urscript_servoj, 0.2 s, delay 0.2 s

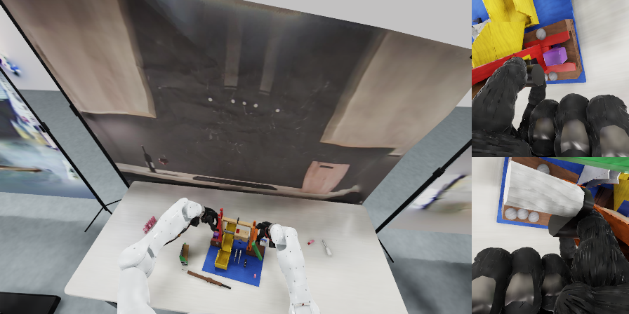R joints -70 -71 76 -92 -49 11 64, 479 -129 129, -27 73 -62, -81 18 56, 16, tips -1 -125 182, -7 -160 180, -4 -125 121, 9 -127 111, 20 -126 101. L joints 27 -62 -19 -57 1 -4 -48, 520 89 130, -56 -61 -56, 76 -11 -64, 17, tips 6 125 183, 0 162 182, 1 125 124, 13 124 111, 23 124 101. Camera -57 -39 1274, 71 3 -71, 5 -100 1
servoj([-1.2183, -1.2477, 1.3294, -1.5992, -0.8591, 0.1961, 1.1125]) # right
rq_move(211) # right
set_thumb([-0.001, -0.125, 0.182]) # right
set_index([-0.007, -0.160, 0.180]) # right
set_middle([-0.004, -0.125, 0.121]) # right
set_ring([0.009, -0.127, 0.111]) # right
set_little([0.020, -0.126, 0.101]) # right
servoj([0.4788, -1.0753, -0.3279, -0.9998, 0.0231, -0.0779, -0.8415]) # left
rq_move(209) # left
set_thumb([0.006, 0.125, 0.183]) # left
set_index([0.000, 0.162, 0.182]) # left
set_middle([0.001, 0.125, 0.124]) # left
set_ring([0.013, 0.124, 0.111]) # left
set_little([0.023, 0.124, 0.101]) # left

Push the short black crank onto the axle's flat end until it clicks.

servoj([-1.2260, -1.2422, 1.3357, -1.6030, -0.8463, 0.1860, 1.1095]) # right
rq_move(255) # right
set_thumb([-0.002, -0.126, 0.182]) # right
set_index([-0.007, -0.161, 0.181]) # right
set_little([0.020, -0.126, 0.100]) # right
servoj([0.4786, -1.0744, -0.3289, -0.9885, 0.0185, -0.0998, -0.8415]) # left
rq_move(255) # left
set_thumb([0.006, 0.125, 0.184]) # left
